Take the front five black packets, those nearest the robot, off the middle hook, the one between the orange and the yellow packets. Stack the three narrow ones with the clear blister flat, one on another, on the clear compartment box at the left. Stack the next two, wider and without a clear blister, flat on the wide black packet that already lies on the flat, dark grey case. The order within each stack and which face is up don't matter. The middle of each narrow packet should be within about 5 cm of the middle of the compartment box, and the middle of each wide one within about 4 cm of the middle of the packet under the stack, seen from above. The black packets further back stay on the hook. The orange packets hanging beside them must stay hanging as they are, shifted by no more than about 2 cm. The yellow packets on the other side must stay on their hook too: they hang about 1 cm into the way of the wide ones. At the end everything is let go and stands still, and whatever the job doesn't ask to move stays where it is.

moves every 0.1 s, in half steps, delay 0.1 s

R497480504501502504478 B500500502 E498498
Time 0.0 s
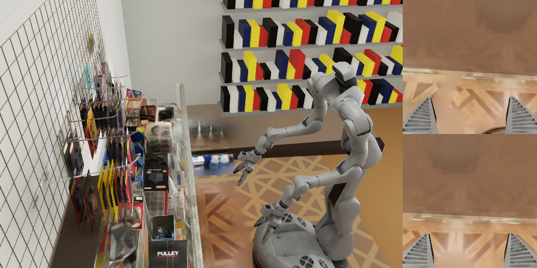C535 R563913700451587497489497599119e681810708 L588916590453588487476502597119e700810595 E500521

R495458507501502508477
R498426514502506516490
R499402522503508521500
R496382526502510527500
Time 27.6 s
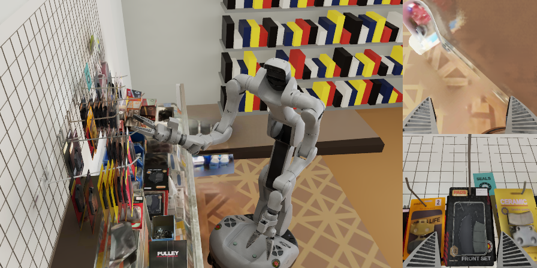C535 R417741610409458497495503600095e542805682 L578916560474588459418502557119e658810638 E500521

hold
R483492498
R463486497502498499500
R443476498
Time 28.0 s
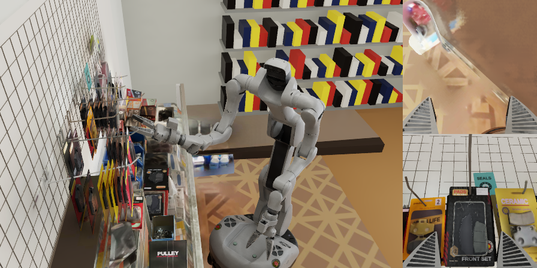C535 R415741610410458497495502600095e541805681 L578916560474588459418502557119e658810638 E500521

R432474497500496500500e473482468
R442478496e479482468
R462486492
R471492493
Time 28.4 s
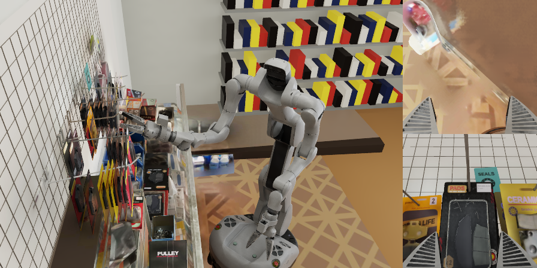C535 R404737610410458495493502600095e536802677 L578916560474588459418502557119e658810638 E500521

R472494497
R483496498499500498494
R493498498499500498494
R499500498499498498488
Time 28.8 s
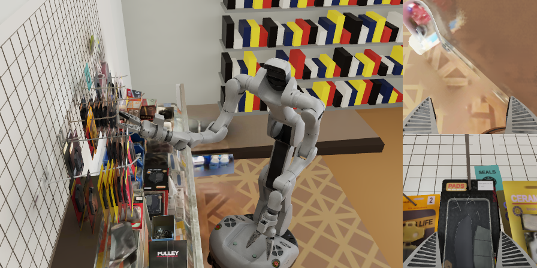C535 R400736609410458495493502600093e534800675 L578916560474588459418502557119e658810638 E500521

R499502498500498500488
R497504500500500500488
R497506500500500497488
R498504501500500497494
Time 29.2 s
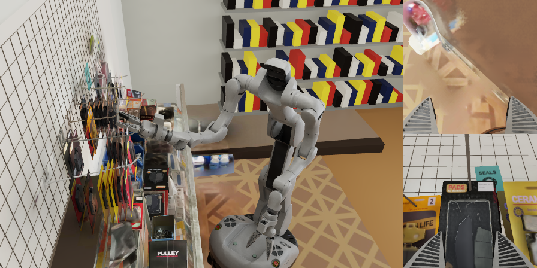C535 R400735609410457494493502600080e533800675 L578916560474588459418502557119e658810638 E500521

R497504500500500500494
R499504498500500500494
R500502500500500500504
hold
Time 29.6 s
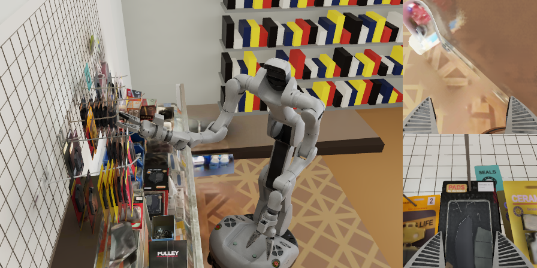C535 R400736609410457495493502600080e534800675 L578916560474588459418502557119e658810638 E500521

hold
R514498501499502498500
R527492504499504498500
R554492502501502494500
R571492503501500492500
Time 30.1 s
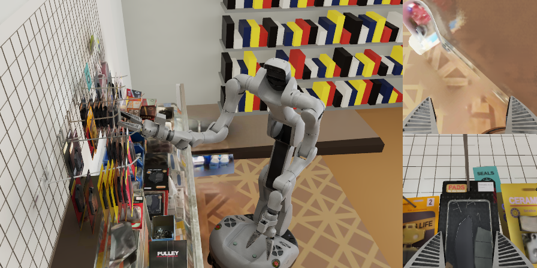C535 R402735610409459496494503600080e535801675 L578916560474588459418502557119e658810638 E500521

R580490506501498486500
R581490510502496483500e571508498
R581490510502494483500e568506498
R581492510500494482500
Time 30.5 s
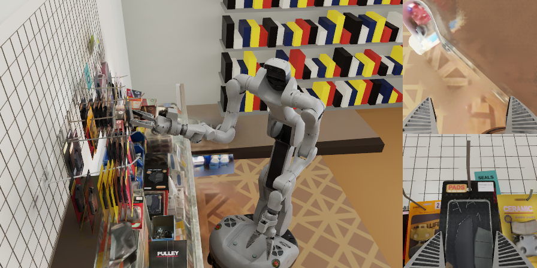C535 R419733610405469494492502600080e547803675 L578916560474588459418502557119e658810638 E500521

R574490511501496486500
R564488511501498489500
R553488510501498492500
R543488511
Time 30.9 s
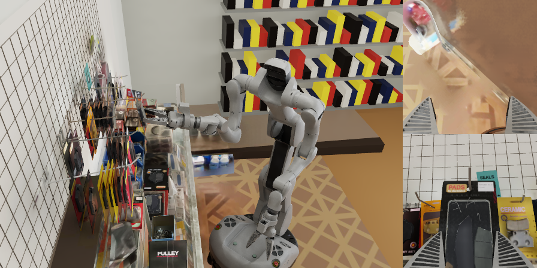C535 R434732611403478490489502599080e556803675 L578916560474588459418502557119e658810638 E500521

R532482510500500497500e499500498
R525476508e489498493
R524466506
R525462505
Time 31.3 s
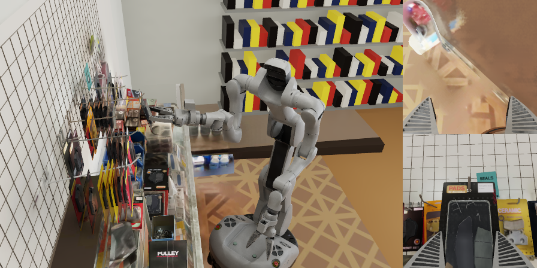C535 R440730612402482489489501599080e558803674 L578916560474588459418502557119e658810638 E500521

R528458508
R529458510
R542468509
R555478509
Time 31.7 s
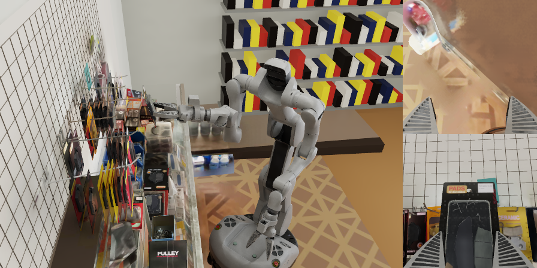C535 R446724613402481489489501599080e558802673 L578916560474588459418502557119e658810638 E500521

R528520493504488505500
R496560480509476505500
R469596466516464507500
R458612456519458510500
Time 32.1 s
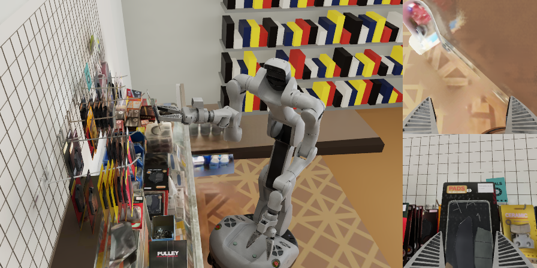C535 R449731609405480477477497597080e558806683 L578916560474588459417502556119e658810638 E500521

R456620453523456512500
R458624449523454512500
R460622452525456508500
R464622454527456504500
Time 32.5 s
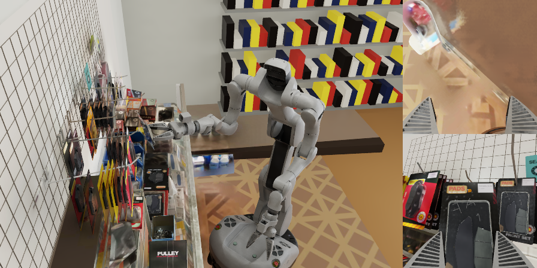C535 R438755600418481446448482584080e551811708 L578916560474588459417502556119e658810638 E500521

R471612459530460498500
R476606465533464496500
R484594469535468489500
R488584473538470486500
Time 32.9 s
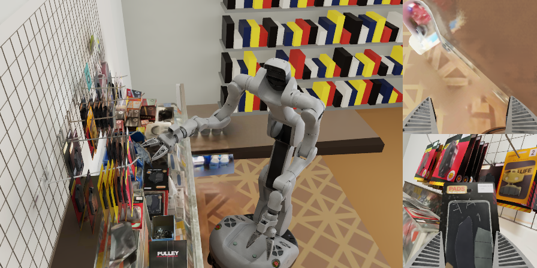C535 R433780593437499423427469561080e538808719 L578916560474588459417502556119e658810638 E500521

R492572478538474484500
R493566482538478484500
R496558485540482482500
R500554487541484481500
